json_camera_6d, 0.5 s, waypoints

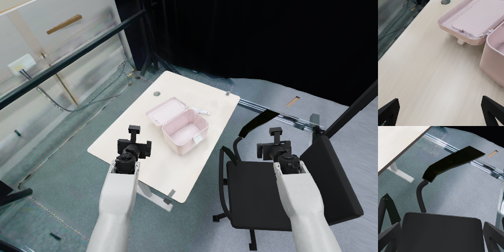R 363 85 847, 9 -26 96, 99 -10 -12, 89. L -231 73 835, -7 -29 95, 99 11 11, 89. Base. Camera 910, -1 -60 -80
{"right": {"position": [0.363, 0.085, 0.847], "rotation": [-0.121, -0.962, -0.245, 0.989, -0.095, -0.116], "gripper": 0.089}, "left": {"position": [-0.231, 0.073, 0.835], "rotation": [0.133, -0.950, -0.283, 0.988, 0.106, 0.109], "gripper": 0.089}, "base": [0.000, 0.000, 0.000]}

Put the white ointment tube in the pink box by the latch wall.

{"right": {"position": [0.363, 0.085, 0.847], "rotation": [-0.122, -0.962, -0.245, 0.989, -0.096, -0.115], "gripper": 0.089}, "left": {"position": [-0.231, 0.073, 0.835], "rotation": [0.133, -0.950, -0.284, 0.988, 0.106, 0.109], "gripper": 0.089}, "base": [0.024, 0.006, -0.048]}
